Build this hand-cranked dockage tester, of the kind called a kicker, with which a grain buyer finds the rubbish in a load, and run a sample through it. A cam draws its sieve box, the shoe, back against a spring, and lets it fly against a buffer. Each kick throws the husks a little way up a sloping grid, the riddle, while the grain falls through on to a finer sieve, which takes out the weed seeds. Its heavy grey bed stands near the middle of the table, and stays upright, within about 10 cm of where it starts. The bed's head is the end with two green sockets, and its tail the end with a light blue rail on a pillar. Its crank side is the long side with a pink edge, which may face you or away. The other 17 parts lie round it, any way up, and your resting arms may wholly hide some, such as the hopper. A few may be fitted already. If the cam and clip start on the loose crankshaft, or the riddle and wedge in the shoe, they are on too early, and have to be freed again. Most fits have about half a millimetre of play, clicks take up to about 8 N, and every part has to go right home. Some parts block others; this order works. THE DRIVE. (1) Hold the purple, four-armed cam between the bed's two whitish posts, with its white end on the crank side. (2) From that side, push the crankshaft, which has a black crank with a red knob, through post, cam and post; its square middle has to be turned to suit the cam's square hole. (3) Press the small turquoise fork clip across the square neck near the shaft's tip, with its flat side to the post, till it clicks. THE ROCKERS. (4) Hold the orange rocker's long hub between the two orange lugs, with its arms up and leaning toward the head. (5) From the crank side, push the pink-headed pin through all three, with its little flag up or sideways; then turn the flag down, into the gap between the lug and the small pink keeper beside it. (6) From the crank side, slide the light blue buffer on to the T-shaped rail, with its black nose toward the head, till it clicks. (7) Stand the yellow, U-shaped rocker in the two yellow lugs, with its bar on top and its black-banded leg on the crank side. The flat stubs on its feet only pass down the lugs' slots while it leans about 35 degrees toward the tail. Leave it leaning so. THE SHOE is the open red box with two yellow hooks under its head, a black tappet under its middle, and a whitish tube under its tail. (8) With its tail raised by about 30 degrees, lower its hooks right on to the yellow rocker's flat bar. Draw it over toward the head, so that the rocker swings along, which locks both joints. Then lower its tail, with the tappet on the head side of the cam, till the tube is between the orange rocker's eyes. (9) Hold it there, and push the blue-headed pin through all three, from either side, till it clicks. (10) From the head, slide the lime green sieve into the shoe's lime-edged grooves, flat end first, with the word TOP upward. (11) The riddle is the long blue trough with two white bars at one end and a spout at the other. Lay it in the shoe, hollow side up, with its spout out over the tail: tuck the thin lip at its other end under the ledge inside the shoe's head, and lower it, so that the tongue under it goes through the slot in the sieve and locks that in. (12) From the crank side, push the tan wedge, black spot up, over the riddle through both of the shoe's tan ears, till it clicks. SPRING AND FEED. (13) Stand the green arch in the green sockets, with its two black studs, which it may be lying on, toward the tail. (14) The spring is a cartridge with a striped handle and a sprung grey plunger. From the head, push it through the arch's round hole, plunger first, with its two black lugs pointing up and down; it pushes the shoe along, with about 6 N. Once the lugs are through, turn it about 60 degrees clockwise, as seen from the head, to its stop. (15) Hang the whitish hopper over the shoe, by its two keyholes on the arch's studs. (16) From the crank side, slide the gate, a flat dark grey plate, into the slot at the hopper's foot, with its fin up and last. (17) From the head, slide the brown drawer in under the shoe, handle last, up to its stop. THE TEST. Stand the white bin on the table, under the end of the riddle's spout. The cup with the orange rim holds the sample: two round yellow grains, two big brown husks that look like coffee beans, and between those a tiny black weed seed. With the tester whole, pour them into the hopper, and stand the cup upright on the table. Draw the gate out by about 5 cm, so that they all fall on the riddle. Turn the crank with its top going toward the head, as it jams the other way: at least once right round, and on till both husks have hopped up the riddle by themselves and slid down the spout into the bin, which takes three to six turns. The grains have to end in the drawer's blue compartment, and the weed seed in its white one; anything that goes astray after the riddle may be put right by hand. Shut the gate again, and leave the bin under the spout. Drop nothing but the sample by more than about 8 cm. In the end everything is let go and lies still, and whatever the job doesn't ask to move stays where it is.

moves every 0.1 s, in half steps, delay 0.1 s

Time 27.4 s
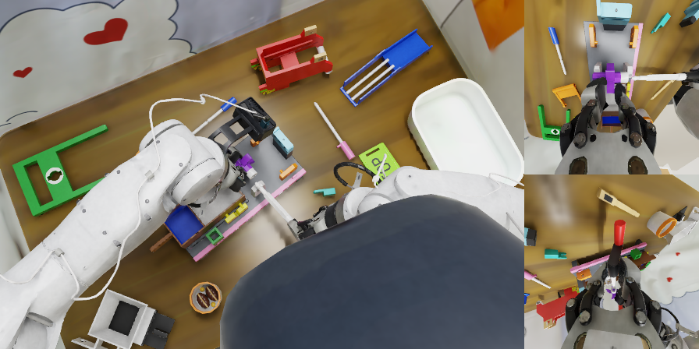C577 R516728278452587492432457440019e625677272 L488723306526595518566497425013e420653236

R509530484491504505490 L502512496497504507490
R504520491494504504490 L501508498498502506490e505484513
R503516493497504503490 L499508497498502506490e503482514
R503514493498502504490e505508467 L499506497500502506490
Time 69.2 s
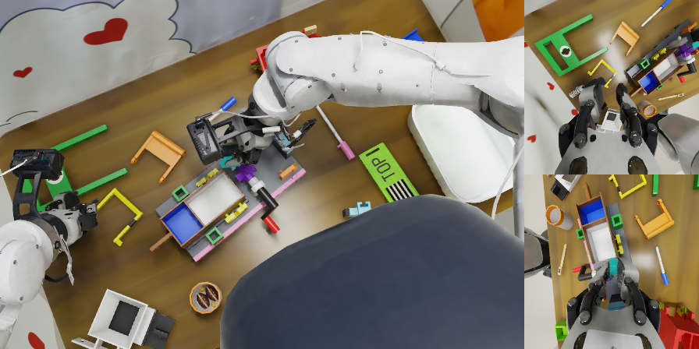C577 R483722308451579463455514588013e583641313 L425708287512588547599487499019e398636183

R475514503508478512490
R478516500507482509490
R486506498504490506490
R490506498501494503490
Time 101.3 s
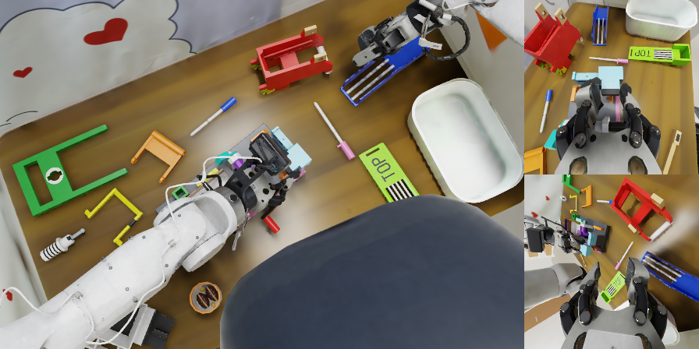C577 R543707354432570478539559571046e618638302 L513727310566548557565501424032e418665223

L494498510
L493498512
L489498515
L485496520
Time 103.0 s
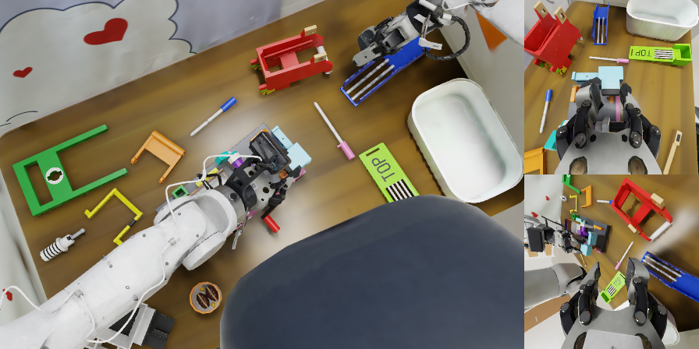C577 R543707354432570478539559571046e618638302 L513727310566549557565501424032e418665224

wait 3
L499500502
L495500507503500499490
L494500508
L492502508
L492500510
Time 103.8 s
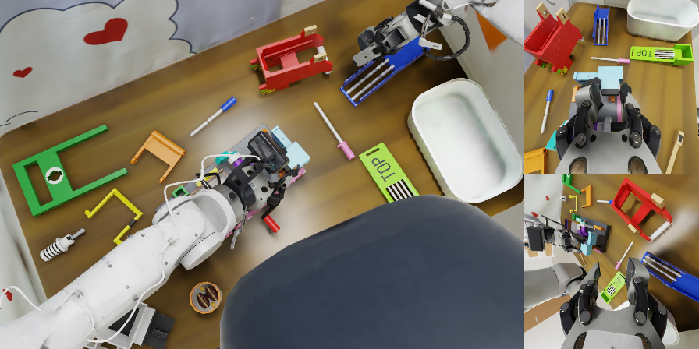C577 R543707354432570478539559571046e618638302 L513727311567548557564501424032e418665224

L488500512
L486500518
L483500521
L480502522
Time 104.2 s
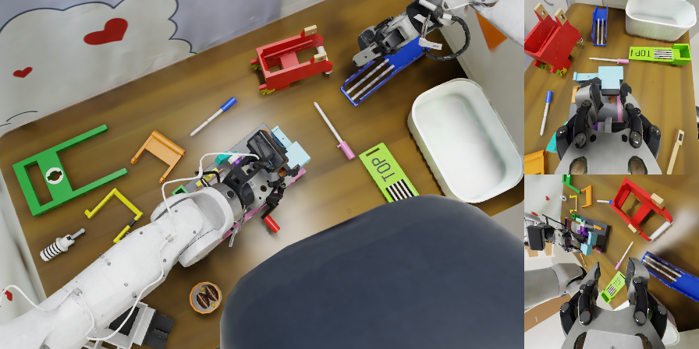C577 R543707354432570478539559571046e618638302 L513727311568547556563501422032e418665224

L500500500500500500490
hold
hold
hold
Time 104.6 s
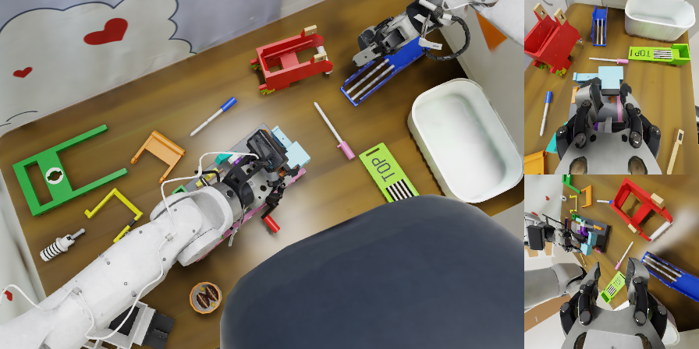C577 R543707354432570478539559571046e618638302 L513727311568547555563500422032e418665224

hold
L501500498500498500490
L505498493501494503490
L505498493
L507500494
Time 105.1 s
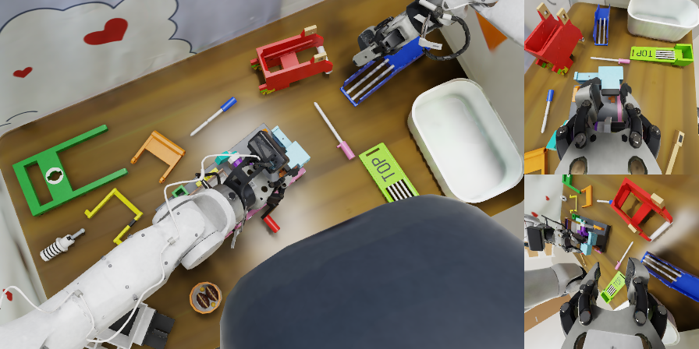C577 R543707354432570478539559571046e618638302 L513727311566548558565502424032e418666224

L503502497
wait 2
L499502502
L496502505498502499490
L494500508
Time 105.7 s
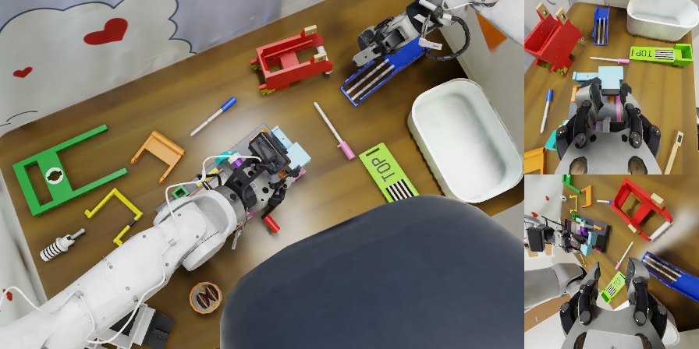C577 R543707354432570478539559571046e618638302 L513728311566548557565501424032e418666224

L495498511
L492496514
L489496517
L489496517
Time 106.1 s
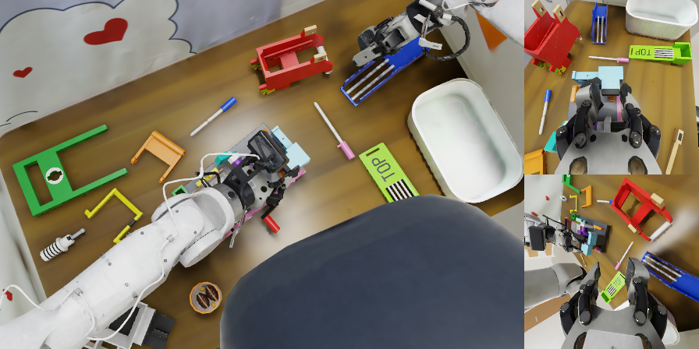C577 R543707354432570478539559571046e618638302 L513728311568549555563500423032e418665224

L485494520
L481494525
L481494525
L477494529502494501490
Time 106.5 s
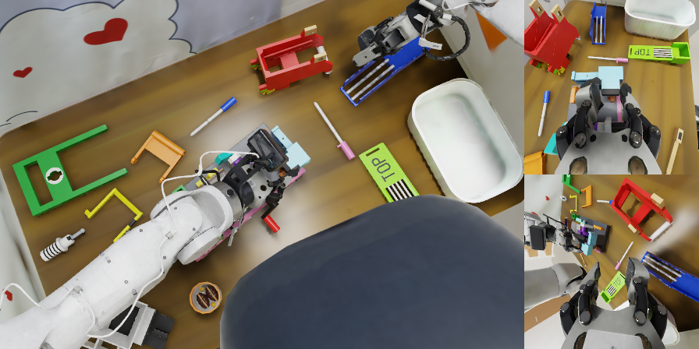C577 R543707354432570478539559571046e618638302 L513728311569548554562499422032e418665224

L474494530502494501490
L475494529504494502490
L475496529504494502490
L472496530504494502490
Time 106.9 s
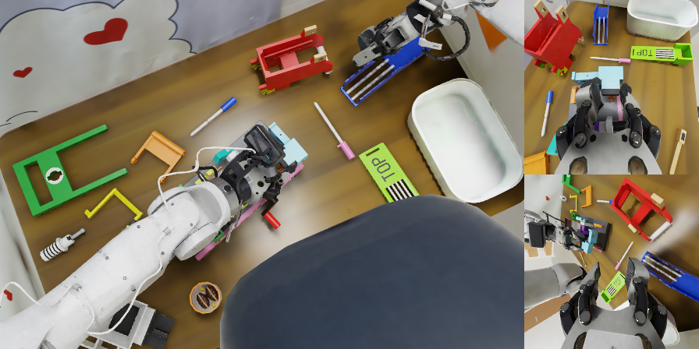C577 R543707354432570478539559571046e618638302 L511728313569548555563499422032e419665225

L473496528501494503490
L500500500500500500490
L500500500
hold
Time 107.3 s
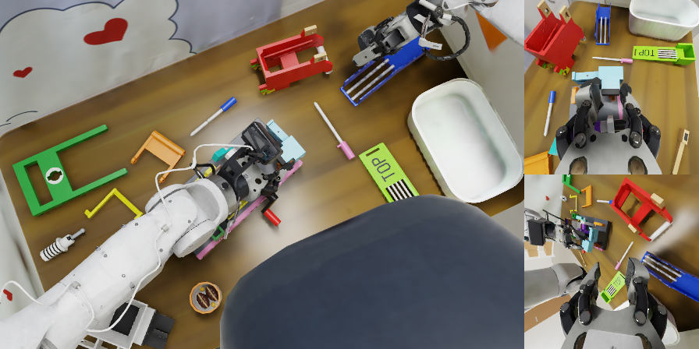C577 R543707354432570478539559571046e618638302 L510728314568548555563499422032e419665225

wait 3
L501500498
L504500495
L508498492
L511500489
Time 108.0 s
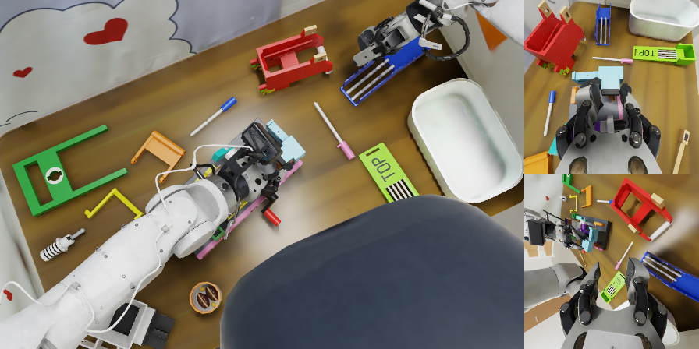C577 R543707354432570478539559571046e618638302 L510728314568548555563500423032e419665225

L508500490
L505502493
L503500497
L503502497
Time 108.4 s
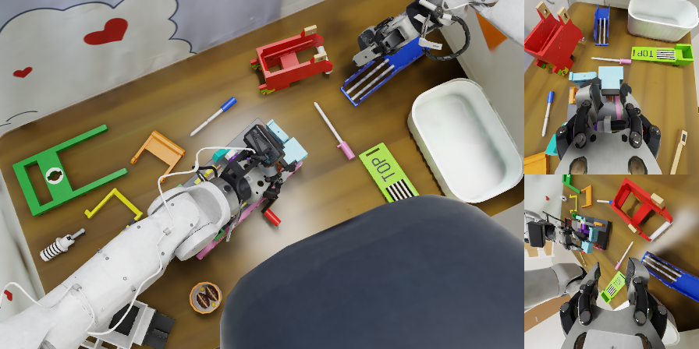C577 R543707354432570478539559571046e618638302 L511728313568548555563500422032e419665225

L503502497
L503500497
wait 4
R490516483495500496495
R479532463488498493495
R470544448483494493488
R470548448483494493490
R472544452486496492494
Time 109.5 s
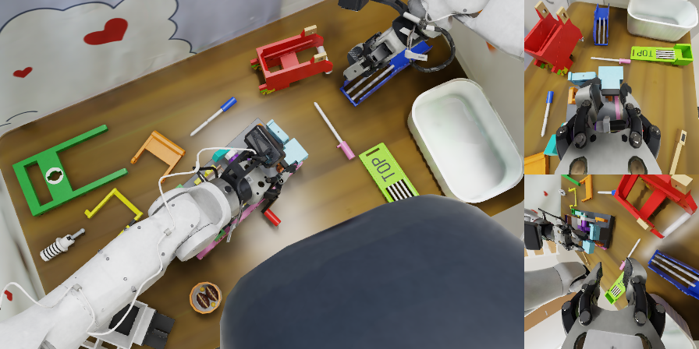C577 R539713347436571472540563567036e616639303 L512728313568548555563500422032e419665225

R472544452484496491490
R471544451483496493491
R472546452483496493494
R472546452483496493490
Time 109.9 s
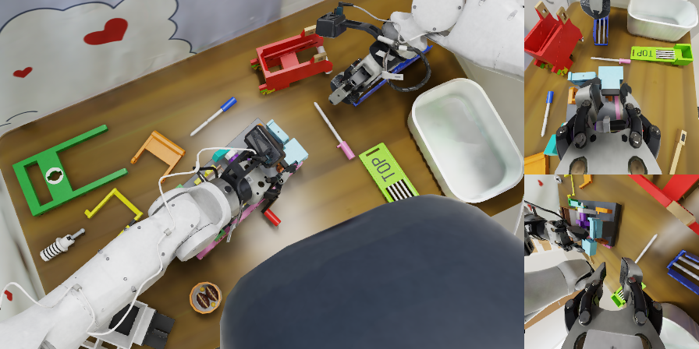C577 R533721338440571463542567561025e612642305 L512728313568548555563499422032e419665225

R471548451484496491491
R472546452484496491494
R472544452484496491492
R472546452484496491493e464538502
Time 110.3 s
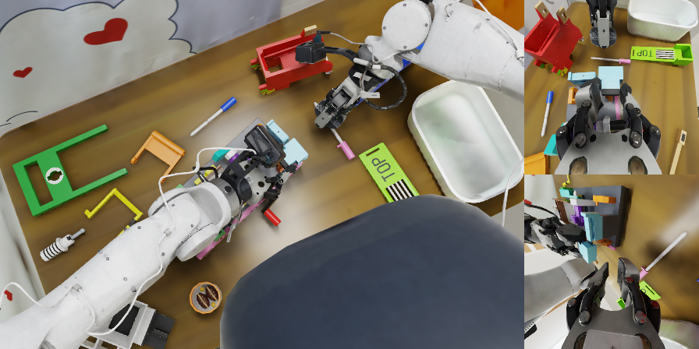C577 R527731328445569453544572554013e604647307 L512728313568548555563500422032e419665225

R474544454485496494500e465538501
R483526473490498498500
R489522480493498497495
R489524480495500496495
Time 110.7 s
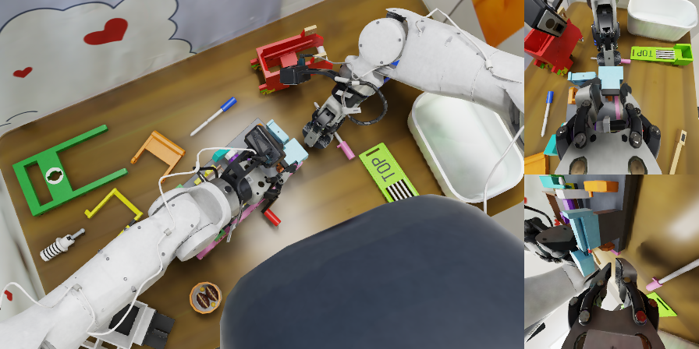C577 R522738320449567446546575548003e598653308 L512728313568548555563499422032e419665225

R487526475495498496500
R489520480494498498500
R491516485
R494514489
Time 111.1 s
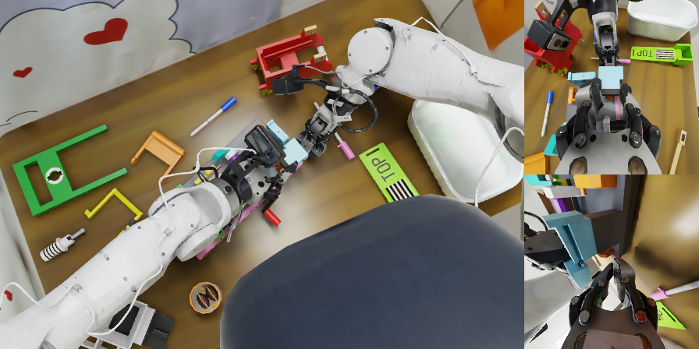C577 R520742316451566443547575546000e595655308 L512728313568548555563499422032e419665225

R495514491
R495514491498500499500
R497514492
R498508495
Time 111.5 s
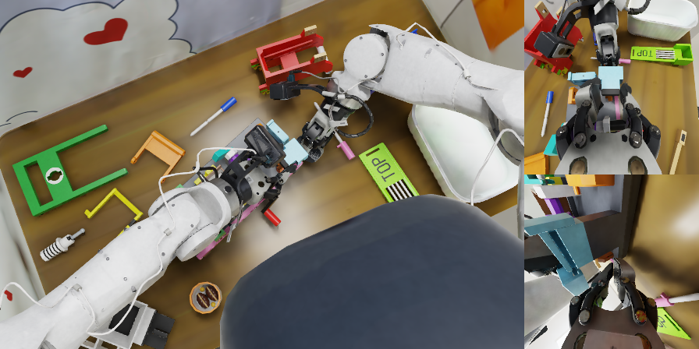C577 R518744315451565442547576546000e594657308 L512728313568548555563499422032e419665225

R499506497
R500506500
R500506500
R500504500
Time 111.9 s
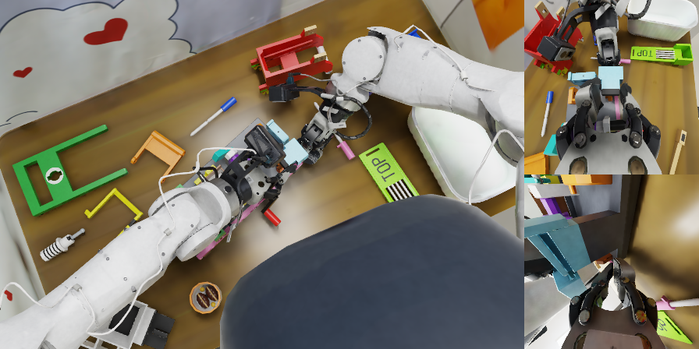C577 R518745314451565442547576545000e593657307 L512728313568548555563499422032e419665225

hold
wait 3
R501504498 L501498503499494502490
R501504498 L502496505501488503490
R500504500 L505494504502488501490
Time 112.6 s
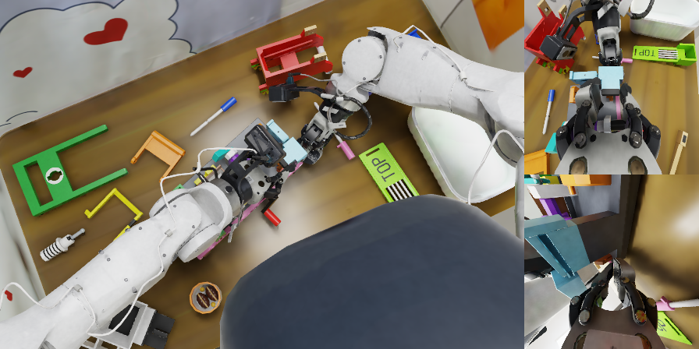C577 R518745314451565442547576545000e593657307 L511728313567549557565500424032e419665225

R500504500 L500494504502492501490
R503504499 L500494504
R503504499 L499496502
R503504499
